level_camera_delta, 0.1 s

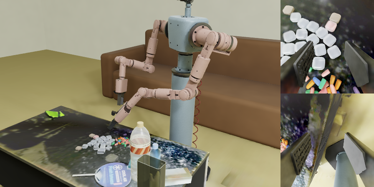R -151 791 1950, -7 97 -23, 28 24 93, 50. L -196 836 1662, -64 76 7, 12 0 99, 44. Camera 943, 0 34 94, 100 0 0

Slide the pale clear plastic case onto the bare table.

R500500500 L498511502500499500499
